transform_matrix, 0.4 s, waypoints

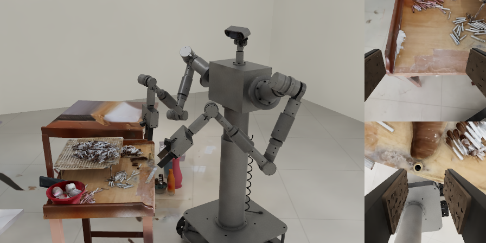R 477 -166 123, 9 -1 -100, -14 -99 0, 33. L 607 228 186, 63 -31 -71, -45 -89 -1, 78. Base. Camera 1249 1482 872, -48 -81 -34, -86 51 0
right matrix: 0.987 -0.138 0.086 0.477 -0.138 -0.990 -0.010 -0.166 0.086 -0.002 -0.996 0.123; gripper: 0.033
left matrix: 0.630 -0.452 0.632 0.607 -0.324 -0.892 -0.315 0.228 0.706 -0.007 -0.708 0.186; gripper: 0.078
base: 0.000 0.000 0.000

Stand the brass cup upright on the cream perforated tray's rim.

right matrix: 0.983 -0.182 0.003 0.476 -0.182 -0.983 0.007 -0.148 0.002 -0.007 -1.000 0.073; gripper: 0.032
left matrix: 0.630 -0.452 0.632 0.607 -0.325 -0.892 -0.315 0.229 0.706 -0.007 -0.708 0.186
base: 0.000 0.000 0.001
